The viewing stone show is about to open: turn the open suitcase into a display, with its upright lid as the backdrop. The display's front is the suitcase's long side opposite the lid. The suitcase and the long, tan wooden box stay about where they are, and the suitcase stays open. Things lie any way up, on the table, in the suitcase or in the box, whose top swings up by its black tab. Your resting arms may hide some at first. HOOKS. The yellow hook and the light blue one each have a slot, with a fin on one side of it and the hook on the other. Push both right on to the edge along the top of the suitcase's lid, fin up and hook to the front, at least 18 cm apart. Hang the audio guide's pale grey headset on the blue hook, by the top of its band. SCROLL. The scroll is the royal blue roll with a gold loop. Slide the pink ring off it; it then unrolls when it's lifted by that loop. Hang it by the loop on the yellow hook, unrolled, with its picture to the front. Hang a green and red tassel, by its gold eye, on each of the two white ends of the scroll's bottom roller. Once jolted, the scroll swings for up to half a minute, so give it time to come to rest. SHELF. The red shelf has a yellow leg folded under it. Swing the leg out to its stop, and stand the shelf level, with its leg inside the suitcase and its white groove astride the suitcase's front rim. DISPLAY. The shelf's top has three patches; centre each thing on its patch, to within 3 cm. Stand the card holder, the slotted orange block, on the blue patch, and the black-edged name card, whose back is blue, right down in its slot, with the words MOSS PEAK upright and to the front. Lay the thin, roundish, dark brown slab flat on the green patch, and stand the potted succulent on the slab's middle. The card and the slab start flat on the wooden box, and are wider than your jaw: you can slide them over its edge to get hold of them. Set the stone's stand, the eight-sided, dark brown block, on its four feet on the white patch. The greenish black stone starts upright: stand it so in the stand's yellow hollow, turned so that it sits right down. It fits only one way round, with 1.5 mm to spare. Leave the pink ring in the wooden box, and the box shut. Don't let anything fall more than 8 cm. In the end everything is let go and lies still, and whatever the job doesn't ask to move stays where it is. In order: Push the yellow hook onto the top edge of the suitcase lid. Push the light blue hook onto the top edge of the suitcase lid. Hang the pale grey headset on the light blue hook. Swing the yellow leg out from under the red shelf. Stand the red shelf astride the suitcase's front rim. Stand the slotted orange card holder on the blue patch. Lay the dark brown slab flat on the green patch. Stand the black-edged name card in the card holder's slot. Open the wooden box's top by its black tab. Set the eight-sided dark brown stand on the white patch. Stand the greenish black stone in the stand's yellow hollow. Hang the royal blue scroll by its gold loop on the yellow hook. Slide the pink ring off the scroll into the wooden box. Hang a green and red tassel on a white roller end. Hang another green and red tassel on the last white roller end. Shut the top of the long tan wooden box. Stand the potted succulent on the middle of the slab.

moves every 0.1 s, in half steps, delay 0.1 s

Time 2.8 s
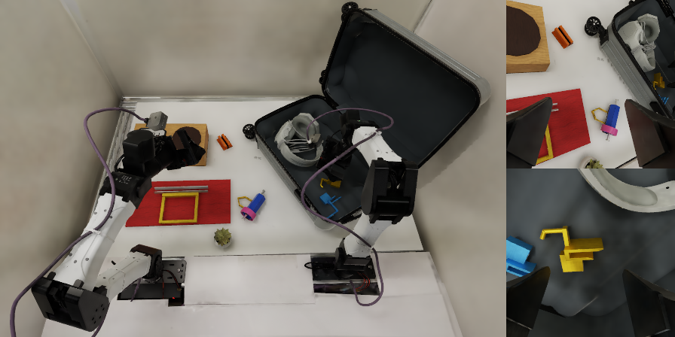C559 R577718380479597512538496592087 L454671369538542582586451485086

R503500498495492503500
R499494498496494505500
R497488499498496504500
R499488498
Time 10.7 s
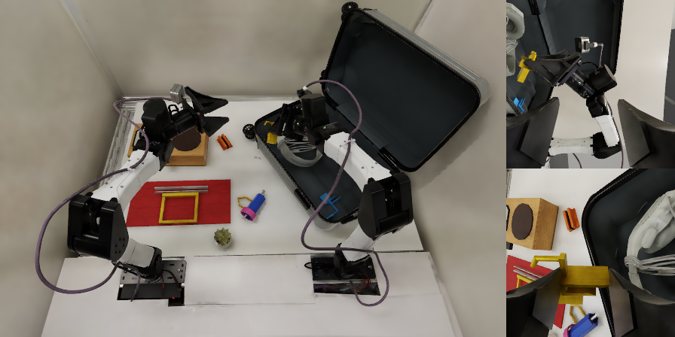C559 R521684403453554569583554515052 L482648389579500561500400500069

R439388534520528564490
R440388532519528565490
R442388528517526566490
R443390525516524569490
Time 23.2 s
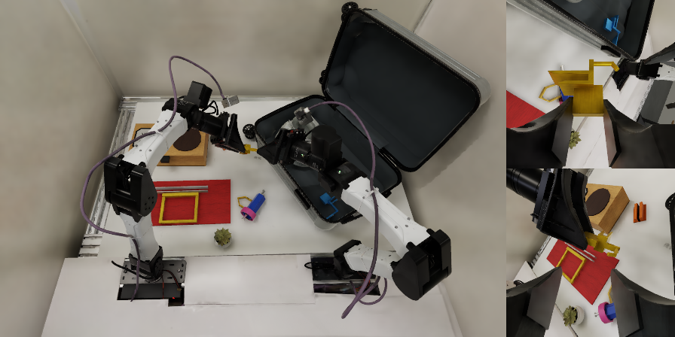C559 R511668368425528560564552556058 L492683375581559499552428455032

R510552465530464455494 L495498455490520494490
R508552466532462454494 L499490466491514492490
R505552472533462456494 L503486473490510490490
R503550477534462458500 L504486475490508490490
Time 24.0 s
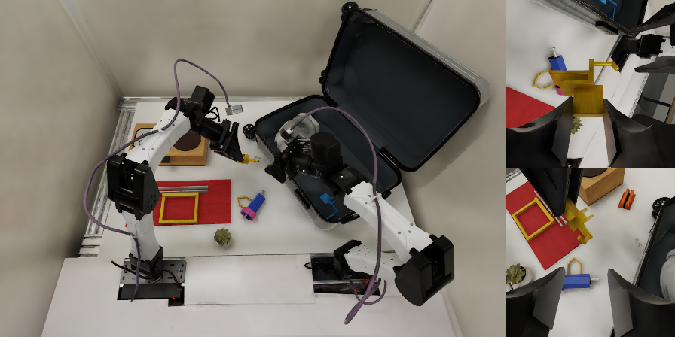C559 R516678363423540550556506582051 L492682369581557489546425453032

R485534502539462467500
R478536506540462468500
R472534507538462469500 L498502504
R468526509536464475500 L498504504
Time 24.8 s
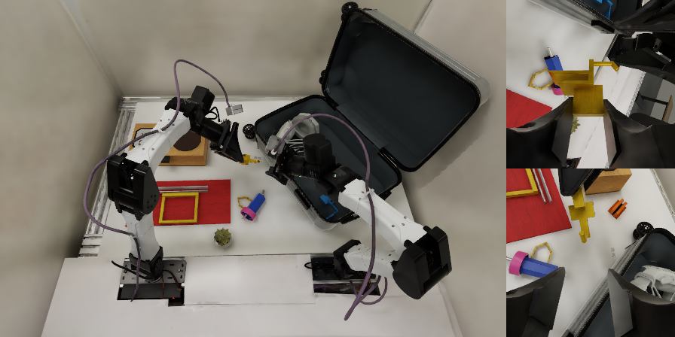C559 R513682365421543544532468589051 L492682368582556488545424454032

R464502509526474492500 L499502503
R467500507520480495500
R471498505515484498500
R476498502509486500500
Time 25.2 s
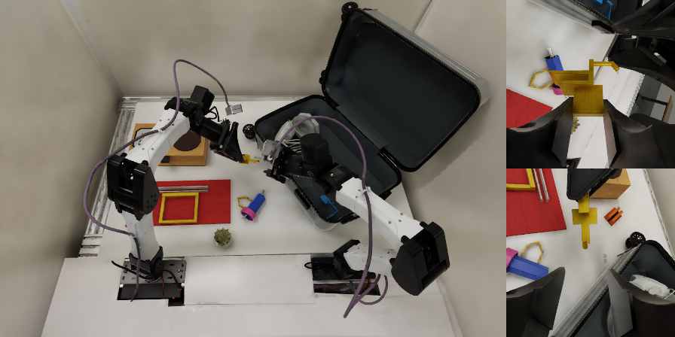C559 R511682366420542542525459588051 L492682368582556488546424454032

R478502501504488500500
R478504498503490501500
R479504500503490501500
R481502499503492501500
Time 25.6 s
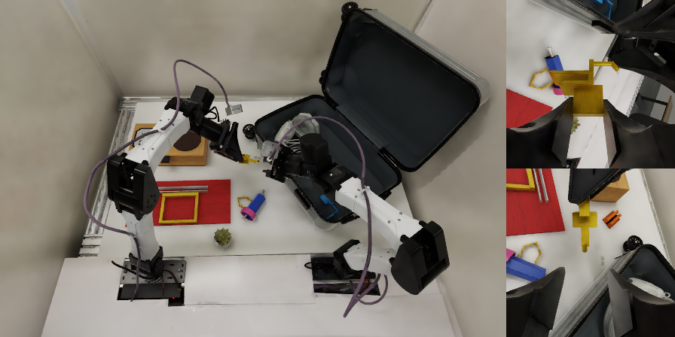C559 R510683366419541541522457588051 L492682369582556488546424454032

R486498499503494501500
R493494499
R497492502
R499494503
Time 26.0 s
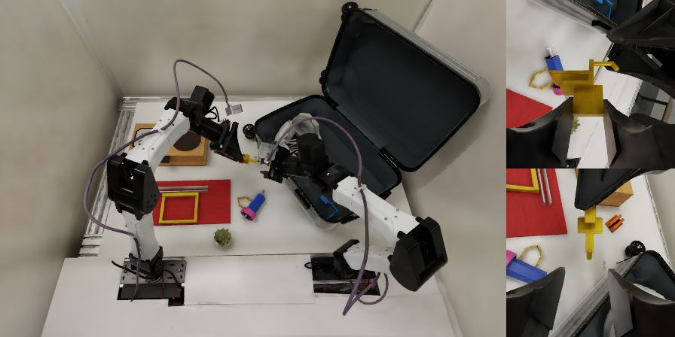C559 R509683366417541539520457588051 L492682369582556488546424454032

R501494502
R501496502
R501496502
R501496502
R501496502
R501496502
R501496502
R501496502
R501496502
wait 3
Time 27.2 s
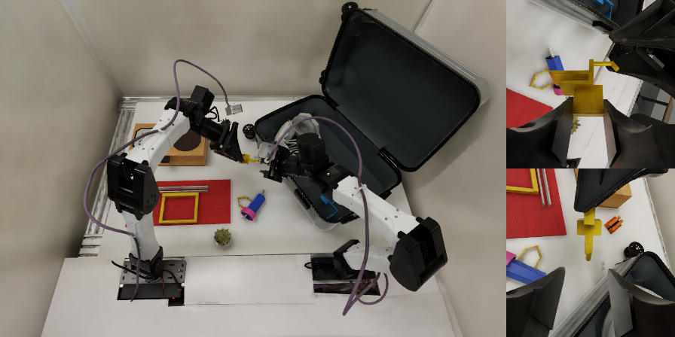C559 R508683366417541539520456588051 L492682369582556489546424454032

hold
R494506506498500497500
R488510511
R478516517495500496500
R474524515495500496500
R473522513
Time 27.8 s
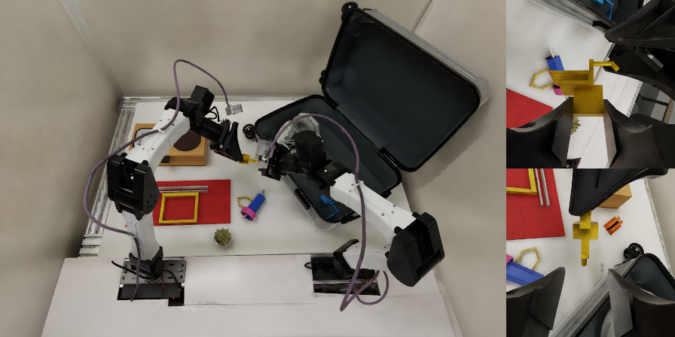C559 R506684368418543538519458589051 L492682369582556489546424454032

R482512508
R483504510
R483500510
R479502512
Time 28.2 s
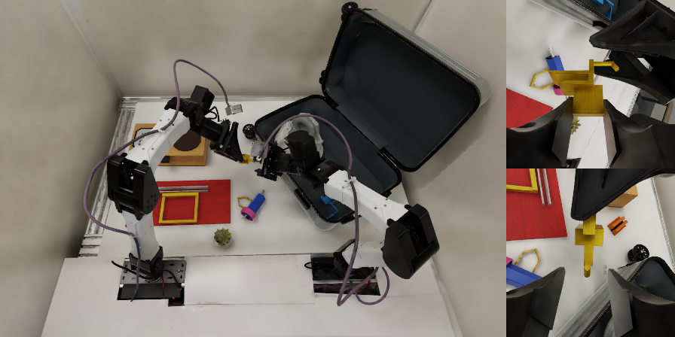C559 R504686369418543537518457589051 L492682369582556489546424454032

R479506512
R481506511
R483504510
R488500507
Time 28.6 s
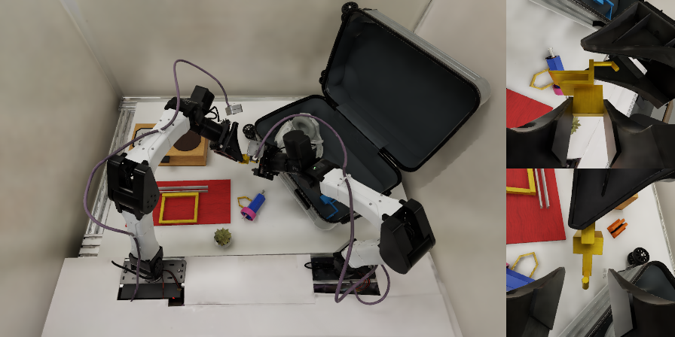C559 R501688370418544537517457589051 L492682369582556489546424454032

R491498505
R493496504
R495498503
R495498503
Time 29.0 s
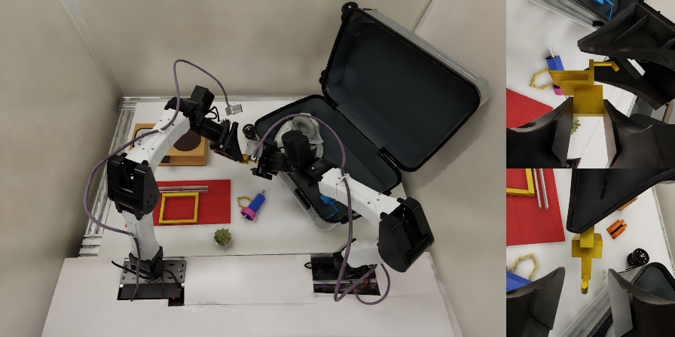C559 R501687370418543538518457589051 L492682369582556489546424454032

R495500503
R497500502
hold
hold
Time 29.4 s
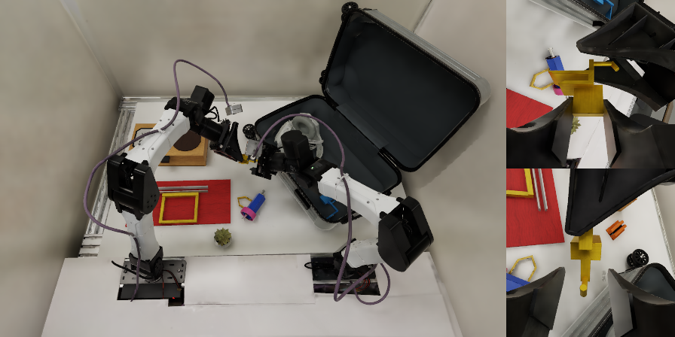C559 R500687370418543538519457588051 L492682369582556489546424454032

R500500500500500500460
R500500500500500500460
R500500500500500500461
R499502498500500500487
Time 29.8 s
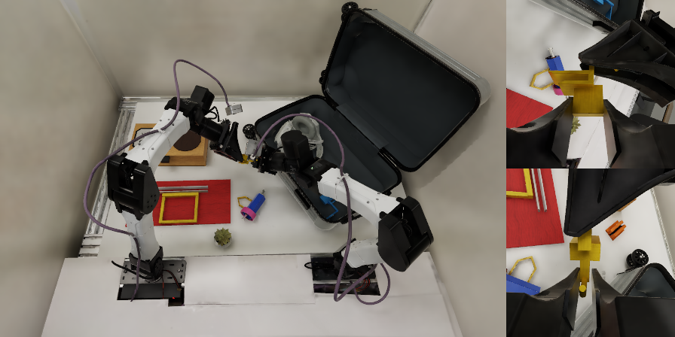C559 R500687370418543538519457588010 L492682369582556489546424454032

R500500500502498499490
R500500500500500500490
R500500500500500500490
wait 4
L499500498500500500520
L500502500500500500520
L499500498500500500519
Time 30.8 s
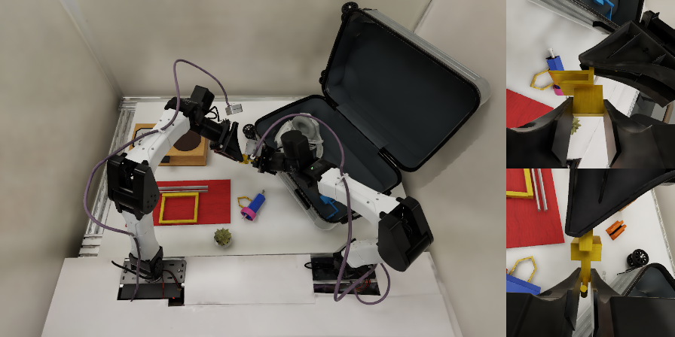C559 R500687371418543538519457588010 L492682369582556489546424454049

hold
hold
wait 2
L479488503
L456474507
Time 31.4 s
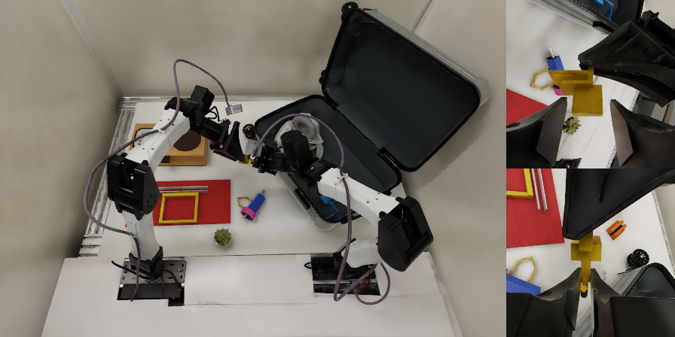C559 R500688371418543538519458589010 L492682369582556489546424454051

L436460509
L426452512
L420464497500496504500
L421476483499492507500
